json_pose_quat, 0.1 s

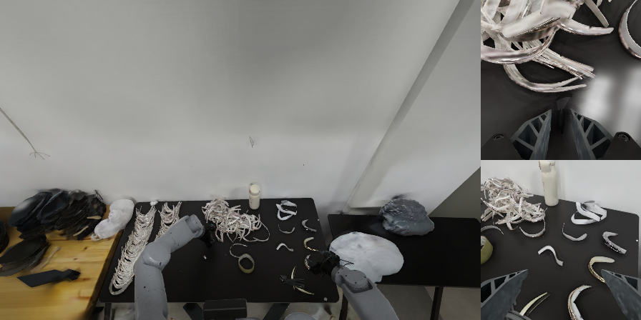R 349 -393 187, 74 32 -60, 38 -92 -2, 78. L 535 121 14, 15 -34 -93, -92 -39 0, 20. Camera -71 -44 1277, 71 -2 -71, -5 -100 -2
{"right": {"position": [0.349, -0.393, 0.187], "rotation": [0.096, -0.877, -0.171, -0.439], "gripper": 0.078}, "left": {"position": [0.535, 0.121, 0.014], "rotation": [0.105, 0.818, -0.543, 0.159], "gripper": 0.020}}

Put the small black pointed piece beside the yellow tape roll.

{"left": {"position": [0.535, 0.120, 0.010], "rotation": [0.106, 0.816, -0.546, 0.159], "gripper": 0.000}}
